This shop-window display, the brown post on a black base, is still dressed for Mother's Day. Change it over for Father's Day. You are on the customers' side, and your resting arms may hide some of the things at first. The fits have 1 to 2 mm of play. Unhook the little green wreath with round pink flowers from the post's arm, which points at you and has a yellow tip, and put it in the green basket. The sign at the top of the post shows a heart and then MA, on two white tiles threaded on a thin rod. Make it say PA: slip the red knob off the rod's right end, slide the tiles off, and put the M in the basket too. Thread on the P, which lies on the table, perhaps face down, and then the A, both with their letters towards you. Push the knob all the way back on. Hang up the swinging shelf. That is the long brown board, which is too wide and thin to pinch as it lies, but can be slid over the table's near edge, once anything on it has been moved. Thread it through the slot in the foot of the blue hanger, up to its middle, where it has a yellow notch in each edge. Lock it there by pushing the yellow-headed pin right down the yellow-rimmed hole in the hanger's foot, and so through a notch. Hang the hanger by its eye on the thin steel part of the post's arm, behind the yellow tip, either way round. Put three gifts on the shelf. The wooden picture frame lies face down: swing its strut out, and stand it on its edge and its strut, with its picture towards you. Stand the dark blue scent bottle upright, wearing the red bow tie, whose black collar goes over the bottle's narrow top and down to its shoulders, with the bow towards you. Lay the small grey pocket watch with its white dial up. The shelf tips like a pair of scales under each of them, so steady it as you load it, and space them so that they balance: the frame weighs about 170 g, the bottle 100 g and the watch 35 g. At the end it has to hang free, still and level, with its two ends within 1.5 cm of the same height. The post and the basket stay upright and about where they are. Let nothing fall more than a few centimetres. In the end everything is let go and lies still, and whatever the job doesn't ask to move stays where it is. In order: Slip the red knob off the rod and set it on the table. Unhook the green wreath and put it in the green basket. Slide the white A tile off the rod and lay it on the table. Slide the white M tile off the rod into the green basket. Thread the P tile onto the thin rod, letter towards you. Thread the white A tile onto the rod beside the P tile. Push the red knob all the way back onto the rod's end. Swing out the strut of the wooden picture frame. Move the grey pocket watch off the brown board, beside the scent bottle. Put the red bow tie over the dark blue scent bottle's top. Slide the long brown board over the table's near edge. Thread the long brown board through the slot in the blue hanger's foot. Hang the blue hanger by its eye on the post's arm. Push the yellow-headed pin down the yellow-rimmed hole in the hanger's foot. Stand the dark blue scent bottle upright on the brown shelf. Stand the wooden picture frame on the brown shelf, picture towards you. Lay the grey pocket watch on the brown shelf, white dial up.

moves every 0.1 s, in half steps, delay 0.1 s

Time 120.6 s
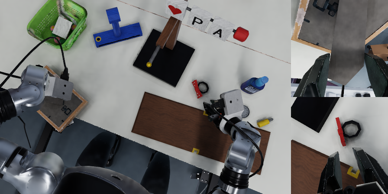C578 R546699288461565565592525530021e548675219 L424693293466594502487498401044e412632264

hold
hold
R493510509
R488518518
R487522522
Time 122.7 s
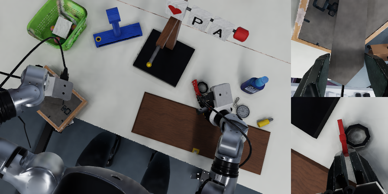C578 R541706294461565565592526529007e544678224 L424693293466594502488498401044e412632264

hold
hold
hold
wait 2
R502470499 L500500500500500500519
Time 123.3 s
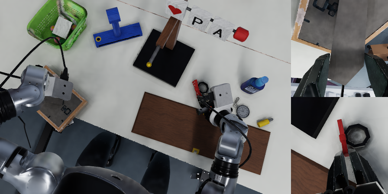C578 R541706294462565566592525529007e544678223 L424693293466594502488498401044e412632264

R504440499 L500500500500500500519
R521418498501500497500 L505468502502498499514
R535412495504500499500 L510436503
R544420491503500497500 L525446527513494495484
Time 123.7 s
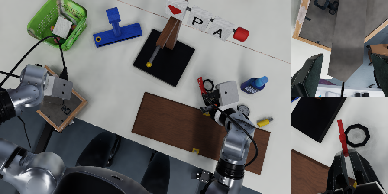C578 R546694294465566567594521528007e548673224 L424688293467594503489499401061e412631264

R544424491505500496500 L538474547522490491491
R532442494 L538494547522488489490
R536444494505500496500 L537498546522482485495
R542442492505500496500 L541500549525482482500
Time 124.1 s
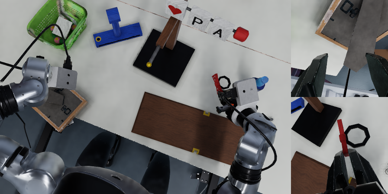C578 R553683292468566568594517529007e553666224 L430685300471595512495511401046e415629267

R540446493506500493500 L536498542521484483500
R543448496506500493500 L536498542522484480500
R550448495505500491500 L536498544525482477500
R550454495505502490500 L534498536522484480500
